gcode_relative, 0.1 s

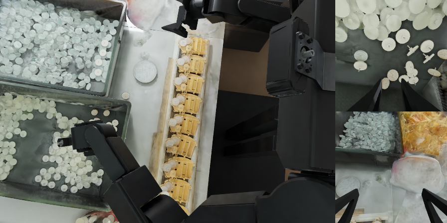R 399 -302 187, 83 -11 -55, -4 -99 14, 99. L 565 98 48, -4 -8 -100, 28 -96 7, 29. Base. Camera 341 145 931, 3 -18 -98, -99 -14 0

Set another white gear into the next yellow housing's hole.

T2 G91 G1 X-1.7 Y-3.2 Z-2.4 A-1.0 B0.4 C0.4 S29.2
